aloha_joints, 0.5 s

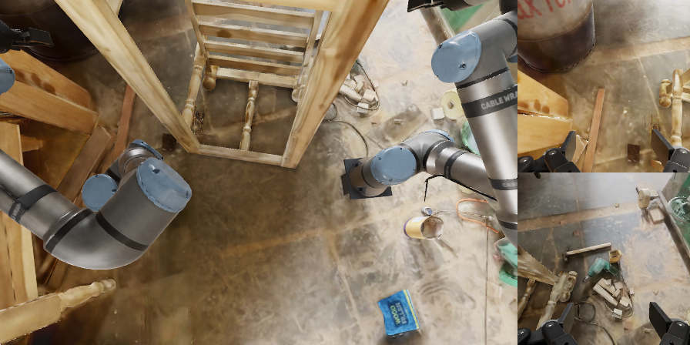R joints -71 -53 -111 -77 82 16, 377 -512 618, 50 2 -86, 1 -100 -1, 88. L joints -45 -54 -110 -86 70 41, 378 522 605, 48 -1 -88, 0 -100 2, 88. Camera -151 -25 1229, 20 -1 -98, -10 -100 -1
[-0.778, -0.943, -1.925, -1.492, 1.217, 0.717, 1.00, -1.238, -0.930, -1.943, -1.335, 1.425, 0.282, 1.00]

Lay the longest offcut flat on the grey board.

[-0.778, -0.943, -1.925, -1.492, 1.217, 0.717, 1.00, -1.154, -0.973, -2.068, -1.302, 1.308, 0.692, 0.87]
